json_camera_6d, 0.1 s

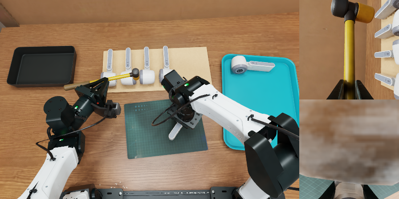R 118 80 767, 3 42 91, 81 52 -27, 21. L -142 -55 672, 49 -74 46, 6 56 83, 13. Camera 801, -2 -35 -94
{"right": {"position": [0.118, 0.080, 0.767], "rotation": [0.588, -0.741, 0.324, 0.808, 0.523, -0.269], "gripper": 0.021}, "left": {"position": [-0.142, -0.055, 0.672], "rotation": [0.870, 0.374, -0.322, 0.065, 0.560, 0.826], "gripper": 0.013}}

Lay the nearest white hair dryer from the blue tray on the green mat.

{"right": {"position": [0.110, 0.091, 0.770], "rotation": [0.636, -0.702, 0.321, 0.771, 0.566, -0.292], "gripper": 0.000}, "left": {"position": [-0.143, -0.055, 0.673], "rotation": [0.871, 0.373, -0.320, 0.064, 0.560, 0.826], "gripper": 0.000}}
